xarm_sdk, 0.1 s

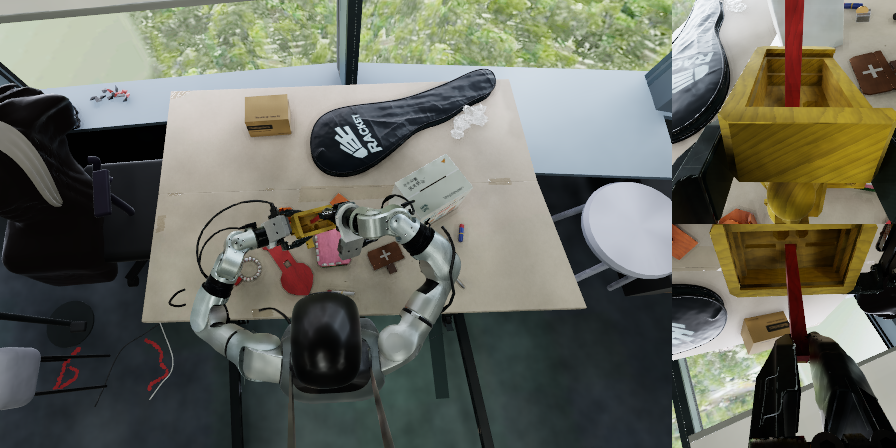R 314 -11 240, 46 47 -75, -31 88 36, 9. L 314 52 161, 33 -88 -35, -94 -27 -23, 62. Camera 3 -15 1039, 33 -2 -94, -6 -100 0
right.set_servo_cartesian([314.2, -11.2, 240.4, 154.3, 33.4, -175.3])
right.set_gripper_position(89)
left.set_servo_cartesian([313.9, 51.9, 160.9, -146.8, -65.4, -104.9])
left.set_gripper_position(645)

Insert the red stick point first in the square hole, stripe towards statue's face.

right.set_servo_cartesian([316.1, -3.9, 225.4, 154.7, 33.8, -175.0])
right.set_gripper_position(0)
left.set_gripper_position(220)
